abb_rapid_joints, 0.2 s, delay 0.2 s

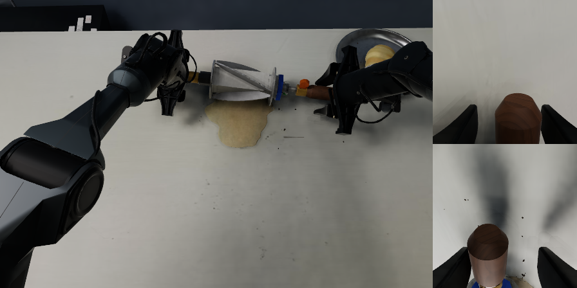R joints 12 130 -88 40 35 67, 511 -197 38, 40 37 -84, -92 13 -38, 53. L joints -14 145 -120 12 40 -111, 575 99 27, 53 -5 -85, 84 -13 53, 53. Camera 66 22 640, 49 -1 -87, -1 -100 0
T_ROB_R: MoveAbsJ [12.4,129.8,-88.4,39.7,35.0,66.8], vmax, fine, tool0;
T_ROB_R: g_MoveTo 53.2;
T_ROB_L: MoveAbsJ [-14.0,144.7,-119.6,11.7,39.6,-111.2], vmax, fine, tool0;
T_ROB_L: g_MoveTo 52.7;

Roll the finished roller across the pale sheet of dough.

T_ROB_R: MoveAbsJ [12.4,129.3,-88.3,40.2,34.5,66.5], vmax, fine, tool0;
T_ROB_R: g_MoveTo 53.9;
T_ROB_L: MoveAbsJ [-14.0,144.6,-120.0,11.6,40.2,-111.1], vmax, fine, tool0;
T_ROB_L: g_MoveTo 54.4;
